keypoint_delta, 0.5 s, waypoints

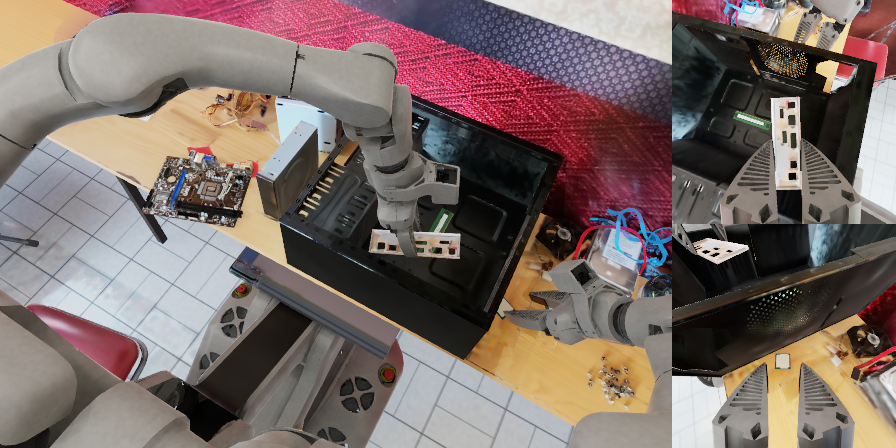R 366 892 348, -27 87 42, 83 -1 55, 58. L 145 793 442, 26 97 -3, -18 2 -98, 46. Camera 957, 0 86 51, 100 0 0

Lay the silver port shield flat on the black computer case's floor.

R500500500496500497504500502 L517579498484503504483505493
